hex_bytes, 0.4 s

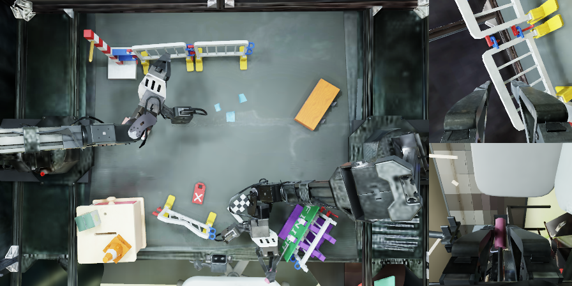R 123 750 -330, 7 0 -100, 1 100 0, 13. L -141 715 221, 32 43 85, -34 88 -32, 22. Camera 853, -3 100 2, 100 3 0

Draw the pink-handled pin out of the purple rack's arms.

91273F6CF6CD893500FFF800800800800800800A71
